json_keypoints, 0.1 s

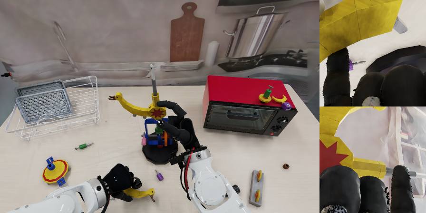R 425 5 311, 0 76 65, -100 -1 1, 51, tips -23 -122 197, -14 -193 196, -4 -127 90, 6 -125 86, 10 -127 69. L 305 102 48, -14 -22 -97, 87 -50 -2, 23, tips -27 138 190, -14 160 176, -11 134 94, -1 132 80, 10 126 67. Camera 95 -10 697, 69 2 -72, 0 -100 -3
{"right": {"points": [424.7, -86.2, 232.5, 460.3, 5.1, 310.3, 388.9, 4.3, 311.2], "thumb": [-23.1, -121.6, 197.3], "index": [-14.0, -192.8, 195.7], "middle": [-3.8, -127.0, 90.3], "ring": [6.4, -125.3, 85.9], "little": [10.3, -126.6, 69.4]}, "left": {"points": [322.5, 128.5, 164.3, 324.2, 91.6, 48.1, 286.6, 113.1, 48.8], "thumb": [-27.3, 138.2, 190.1], "index": [-13.9, 160.1, 175.7], "middle": [-11.0, 134.0, 94.4], "ring": [-1.3, 131.7, 79.5], "little": [9.9, 125.6, 67.0]}}

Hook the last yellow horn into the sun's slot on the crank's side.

{"right": {"points": [424.6, -86.4, 232.6, 461.1, 5.0, 310.4, 388.2, 4.3, 311.2], "thumb": [-22.6, -121.5, 197.3], "index": [-13.4, -192.2, 195.5], "middle": [-3.8, -127.0, 90.2], "ring": [6.3, -125.3, 85.8]}, "left": {"points": [338.8, 151.7, 173.1, 336.4, 117.4, 57.6, 317.9, 124.9, 57.5], "index": [-14.0, 160.3, 175.8], "ring": [-1.4, 131.8, 79.4]}}
